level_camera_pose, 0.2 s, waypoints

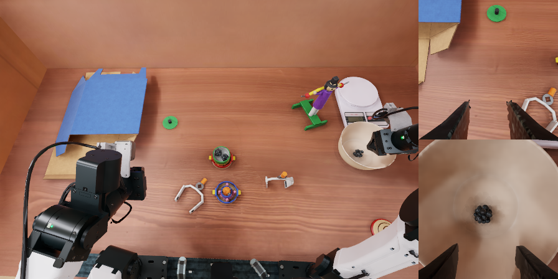R 482 646 286, -1 97 23, 100 0 5, 50. L -210 543 184, 2 77 64, 100 0 -3, 33. Camera 752, -4 90 44, 100 4 0
R621661321499597523600500505050 L447636296502577564600500497033

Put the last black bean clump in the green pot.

R623666323499597526600500502050
